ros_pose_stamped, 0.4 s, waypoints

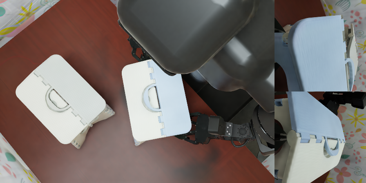R 62 -68 143, 42 79 -44, 88 -47 0, 0. L 117 114 101, 59 -71 -39, -77 -63 -3, 40. Camera 260 99 1173, -12 -13 -98, -75 66 0
right_pose: {position: {x: 0.0622, y: -0.0684, z: 0.1432}, orientation: {x: -0.727, y: -0.438, z: -0.451, w: 0.274}}
right_gripper: {position: 0.0000}
left_pose: {position: {x: 0.1171, y: 0.1138, z: 0.1006}, orientation: {x: 0.750, y: -0.363, z: 0.504, w: 0.227}}
left_gripper: {position: 0.0402}

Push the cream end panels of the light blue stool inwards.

right_pose: {position: {x: 0.0900, y: -0.0443, z: 0.1464}, orientation: {x: -0.681, y: -0.502, z: -0.432, w: 0.314}}
left_pose: {position: {x: 0.0987, y: 0.1251, z: 0.1001}, orientation: {x: 0.749, y: -0.380, z: 0.483, w: 0.248}}
left_gripper: {position: 0.0358}
